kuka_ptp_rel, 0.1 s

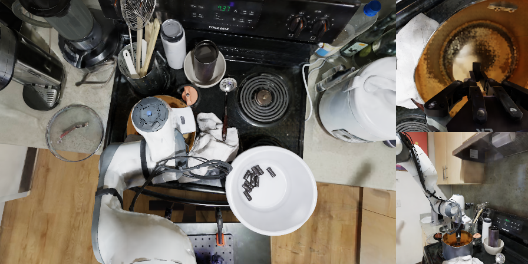R joints 1 14 5 -131 -1 145 41, 529 60 93, 0 2 -100, 58 81 1, 14. Camera 446 -33 861, 11 -1 -99, -3 -100 1

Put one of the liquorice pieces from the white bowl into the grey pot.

PTP_REL {A1 0.10, A2 0.98, A3 -0.08, A4 0.03, A5 -0.18, A6 0.94, A7 0.18}
GRIP(0.0)
